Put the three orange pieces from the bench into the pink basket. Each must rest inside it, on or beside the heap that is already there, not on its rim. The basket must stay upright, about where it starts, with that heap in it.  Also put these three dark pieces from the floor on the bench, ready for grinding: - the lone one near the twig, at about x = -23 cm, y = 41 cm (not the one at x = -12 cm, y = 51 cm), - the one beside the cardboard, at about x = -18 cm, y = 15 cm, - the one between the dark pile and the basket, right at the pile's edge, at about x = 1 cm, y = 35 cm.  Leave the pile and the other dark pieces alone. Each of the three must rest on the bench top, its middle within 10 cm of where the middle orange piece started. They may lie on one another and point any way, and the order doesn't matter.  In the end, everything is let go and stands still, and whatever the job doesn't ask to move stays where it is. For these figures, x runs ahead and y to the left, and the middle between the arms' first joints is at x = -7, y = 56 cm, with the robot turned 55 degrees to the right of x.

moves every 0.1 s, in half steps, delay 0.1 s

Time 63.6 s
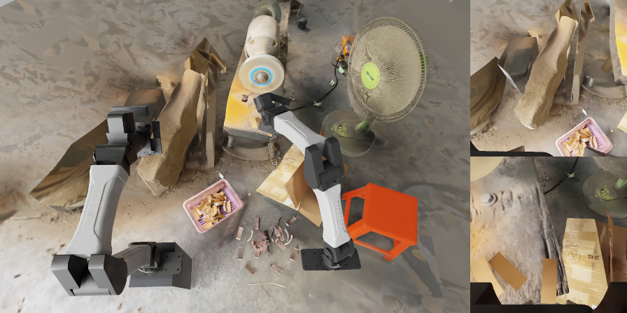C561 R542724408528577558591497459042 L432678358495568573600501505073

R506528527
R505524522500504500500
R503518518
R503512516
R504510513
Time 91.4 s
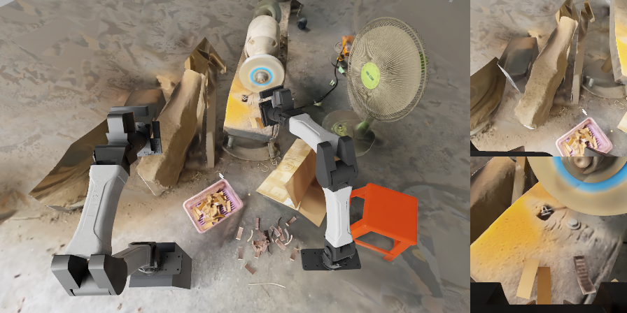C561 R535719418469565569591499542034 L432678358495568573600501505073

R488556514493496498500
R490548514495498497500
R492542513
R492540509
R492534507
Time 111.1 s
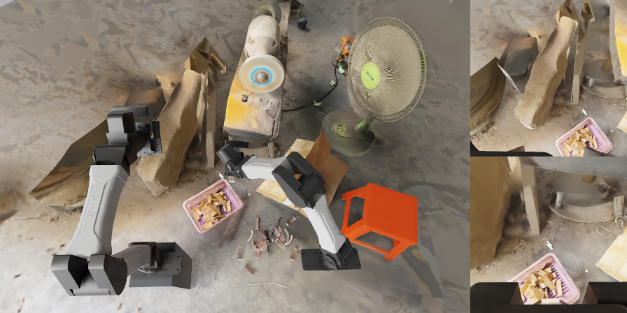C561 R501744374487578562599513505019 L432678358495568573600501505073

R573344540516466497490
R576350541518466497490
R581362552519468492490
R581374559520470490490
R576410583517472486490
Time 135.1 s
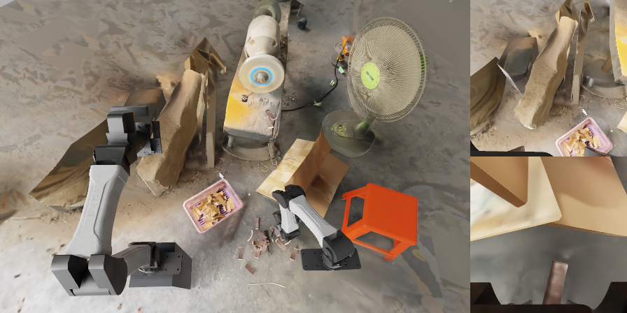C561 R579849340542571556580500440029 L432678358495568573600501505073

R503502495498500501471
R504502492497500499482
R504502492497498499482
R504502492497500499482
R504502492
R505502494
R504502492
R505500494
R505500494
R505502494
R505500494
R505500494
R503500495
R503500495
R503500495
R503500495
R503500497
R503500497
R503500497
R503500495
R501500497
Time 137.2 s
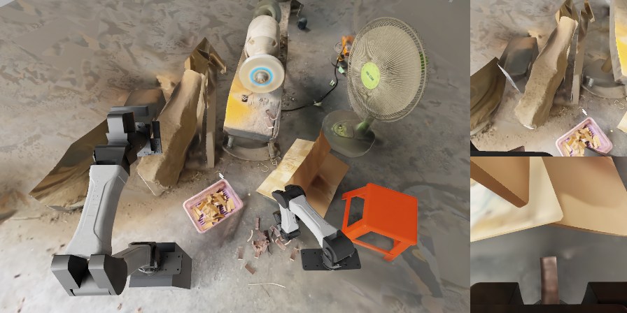C561 R580849340542571556580499440019 L432678358495568573600501505073

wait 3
R485484526505498503490
R474470550510498505490
R475460539508498504490
R472454538508496504490
R457432549511492507490
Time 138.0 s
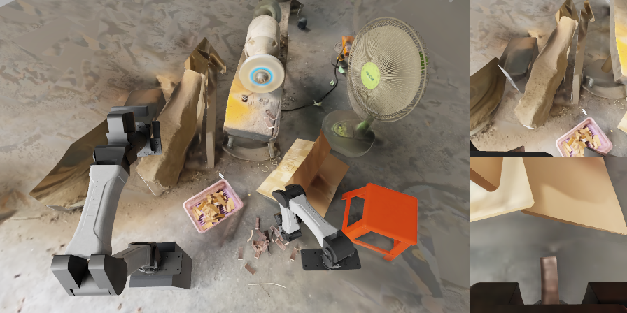C561 R583847332546574549580490441019 L432678358495568573600501505073

R443414560515488508490
R421402550513476508490
R400402535513464508490
R383406541512458511490
R376410551510458513490
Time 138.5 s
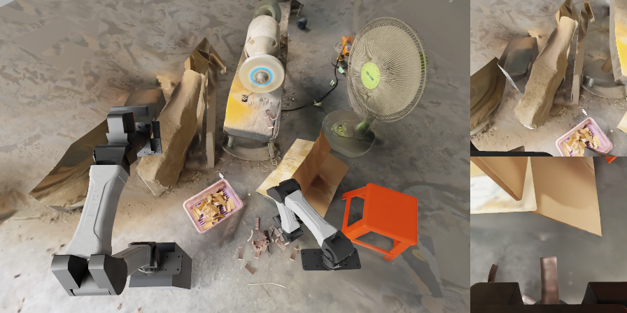C561 R579832324542577548588479456019 L432678358495568573600501505073

R356404589512462519490
R332394619514462525490
R319384638516462531490
R319378640515464533490
R334368625511464530490
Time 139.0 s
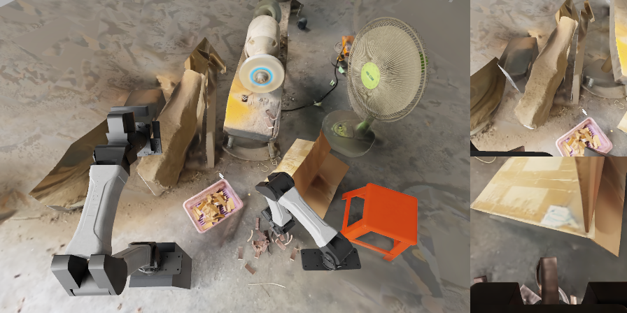C561 R559814337528579555596483477019 L432678358495568573600501505073

R348364610508462527490
R360352596508460525490
R364342588508460525490
R374330579510458524490
R382322570512458524490
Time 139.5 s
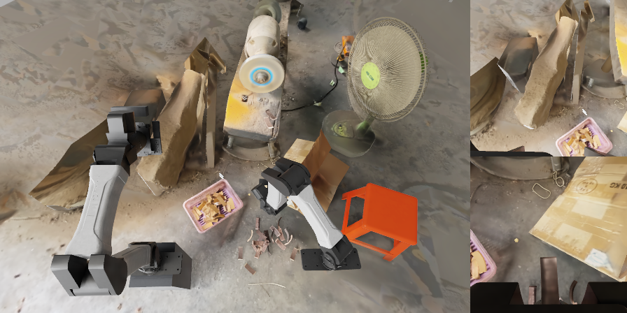C561 R543792350512582557599490495019 L432678358495568573600501505073

R389314566516458524490
R399308559515458522490
R411308557517458522490
R418306559517458522490
R422306572519460521490
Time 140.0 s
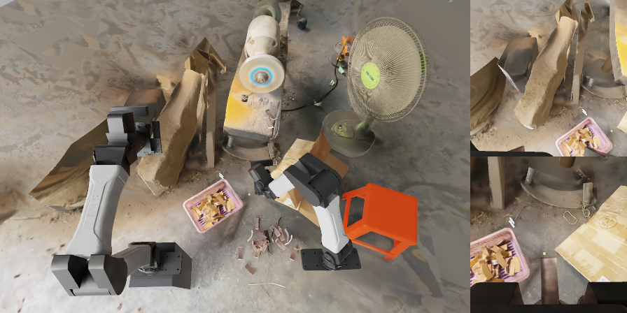C561 R531759358491581558598496520019 L432678358495568573600501505073

R425300590522464523490
R434300611525468521490
R444302618527470521490
R458328626524474518490
R472348632521476514490
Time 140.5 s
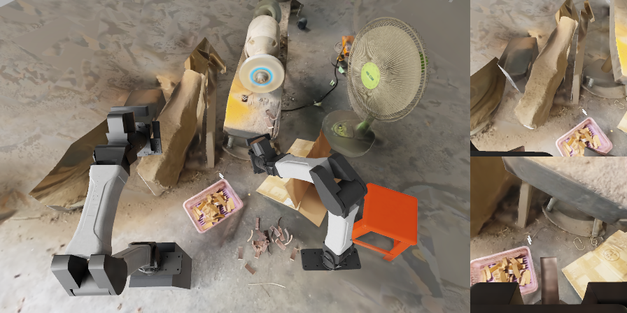C561 R526736372479578559594499534019 L432678358495568573600501505073

R484358643523480512490
R491370652524482511490
R503400644519484507490
R509420636516484505490
R505458618512484505490
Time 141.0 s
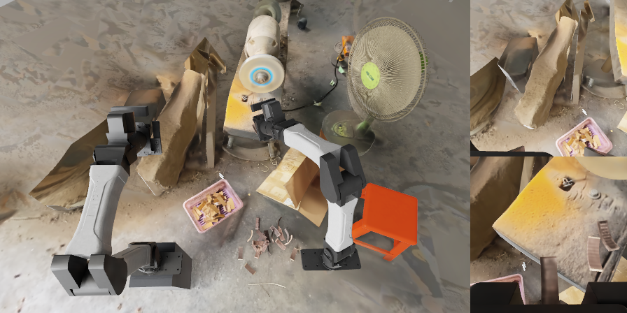C561 R531716402474573563592498540019 L432678358495568573600501505073

R500488602508486504490
R485518574503486503490
R473534554501488504490
R466524538504490505490
R463506537511492507490
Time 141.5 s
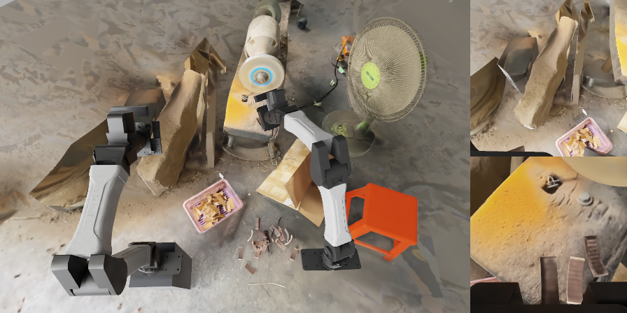C561 R535728412475580555590498544019 L432678358495568573600501505073

R462482541516494510490
R462480545518496511490
R464484545518496511490
R464486540516496510490
R464486540516496510521
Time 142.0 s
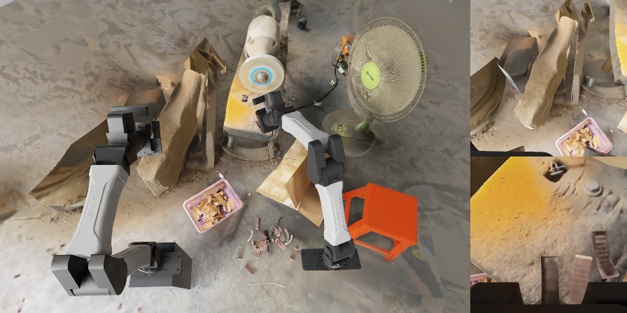C561 R535729412474580554589499545018 L432678358495568573600501505073

R464486538516496510521
R467484535516496510520
R460484531514496512500
R461484531516498512500
R461484531516498512500
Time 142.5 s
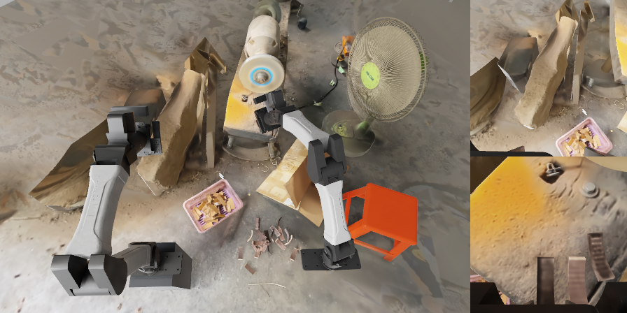C561 R536729414474580554589498545038 L432678358495568573600501505073

R464484532516498510500
R466484532516498510500
R467484527516498510500
R470484524513498508500
R473486521513498508500
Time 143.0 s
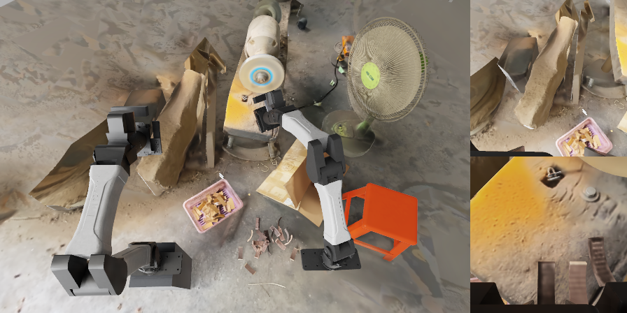C561 R535729415473579555589499545038 L432678358495568573600501505073

R480486517510498505500
R489488512508500504500
R498488507
R501488504
R504490501
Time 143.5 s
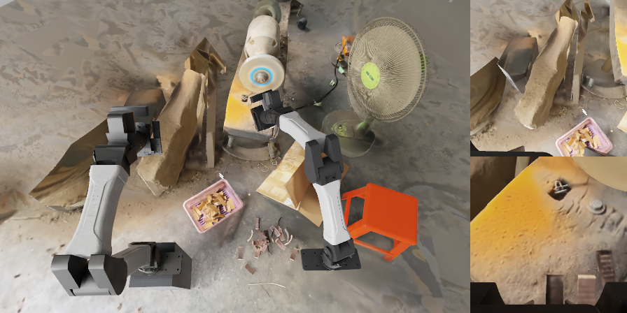C561 R531729418470575559589499546038 L432678358495568573600501505073

R508490500
R510492499
R510492499
R510492499
R510492499
R508492498
R506492498
R505492496
R506492498
R503492497
R503492497
R501492497
R503492497
R504492499
R502492499
R500492500
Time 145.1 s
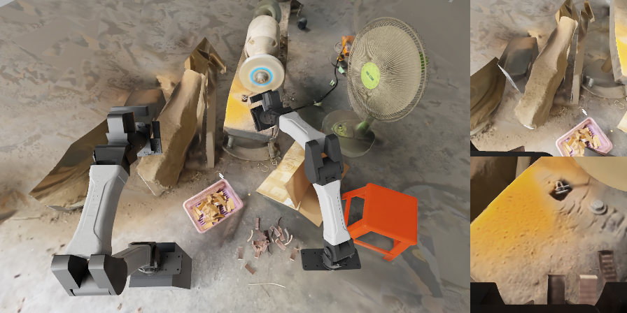C561 R530729417470575559589499546038 L432678358495568573600501505073

R500492500
R499458504507500502500
R497422511514500506500
R496408514517500507500
R494410514517500507500
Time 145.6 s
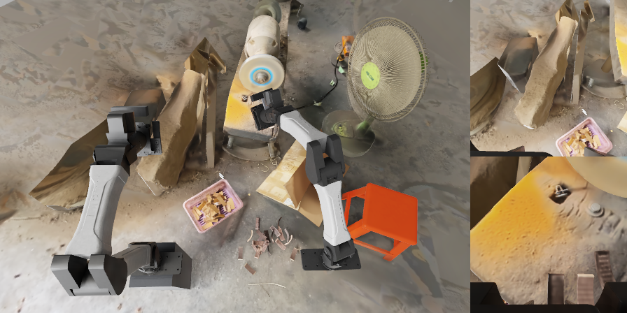C561 R530722417469573561589499546038 L432678358495568573600501505073

R503410497514500506500
R511412480512500505500
R523418459509500503500
R528422449507502502500
R528460454503502501500
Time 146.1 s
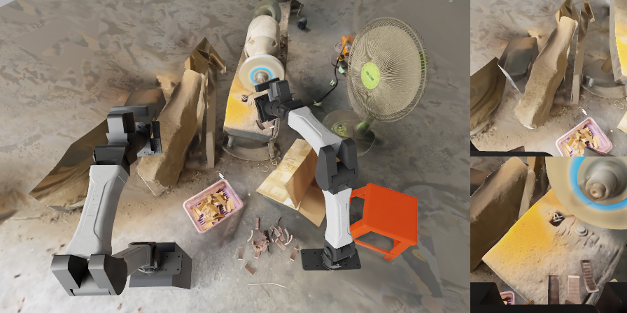C561 R532705413467567567589498546038 L432678358495568573600501505073

R526498463496502499500
R522536476491502497500
R517552488488502495500
R513542496492502496500
R509528503
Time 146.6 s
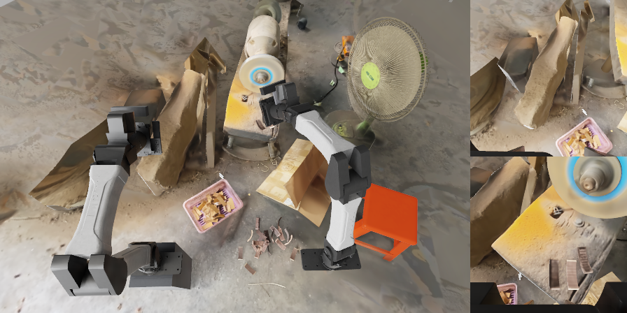C561 R535702405468568565589498546038 L432678358495568573600501505073

R508524506
R505518509
R505516509
R505516509
R505516509
R504516507
R500516506
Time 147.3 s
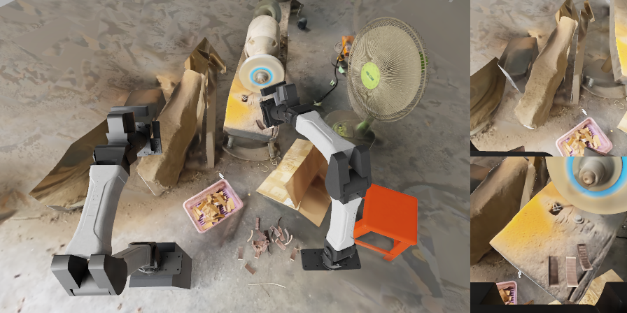C561 R536703405468569565589498545038 L432678358495568573600501505073

R498514507
R495512506
R495512506
R497510505
R497508503
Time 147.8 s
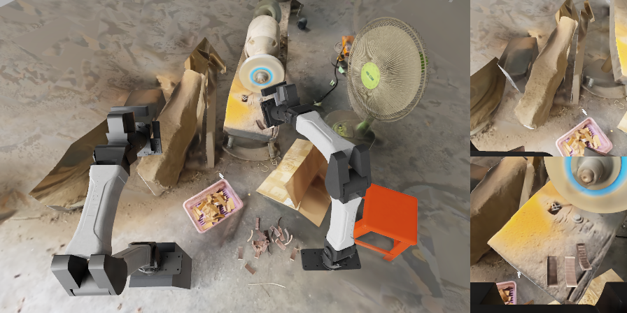C561 R536704406469569565589498545038 L432678358495568573600501505073

R498504501
hold
hold
hold
hold
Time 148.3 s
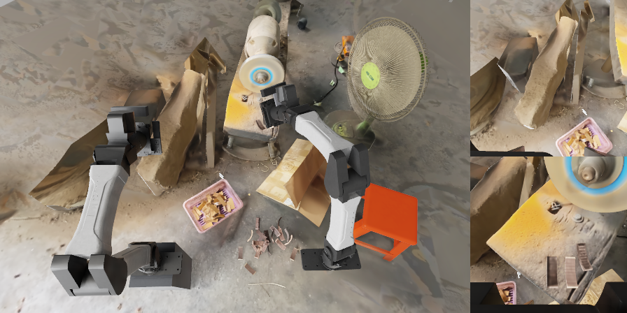C561 R536705406469569565589498545038 L432678358495568573600501505073

hold
hold
hold
hold
hold
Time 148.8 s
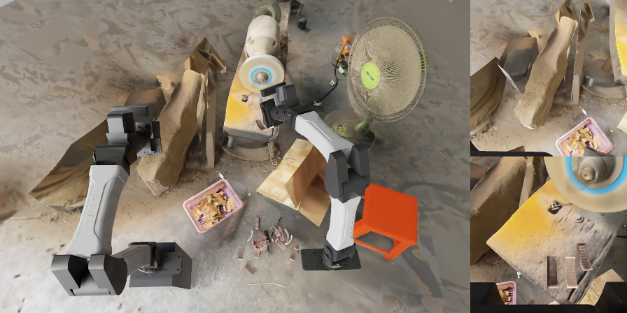C561 R536705406469569565589498545038 L432678358495568573600501505073

hold
hold
hold
hold
hold
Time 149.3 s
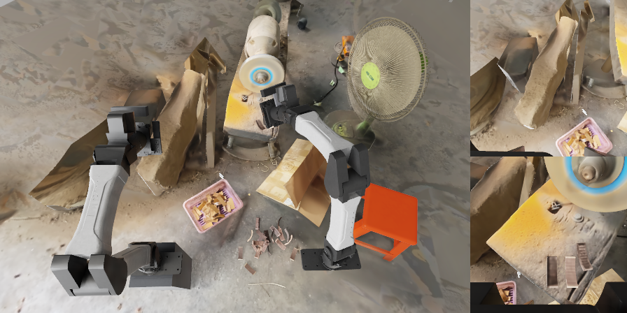C561 R536705406469569565589498545038 L432678358495568573600501505073

done
